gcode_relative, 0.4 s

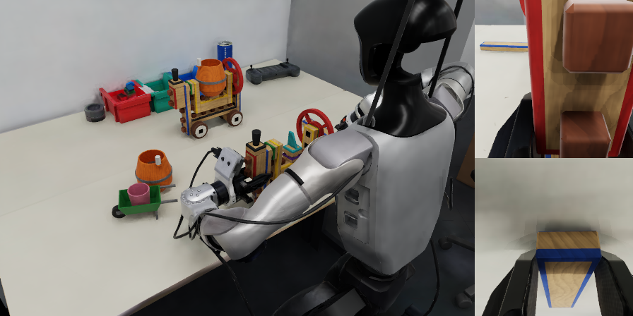R 295 -244 14, 50 -3 -86, 6 100 0, 31. L 211 117 105, 2 -100 1, -100 -2 -1, 31. Camera -325 574 625, 67 -49 -57, -59 -81 0

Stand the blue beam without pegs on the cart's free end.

T1 G91 G1 X-12.4 Y22.8 Z48.5 A9.9 B11.6 C-9.6 S0.0
T2 G91 G1 X0.0 Y0.0 Z0.0 A0.0 B0.0 C0.0 S0.0
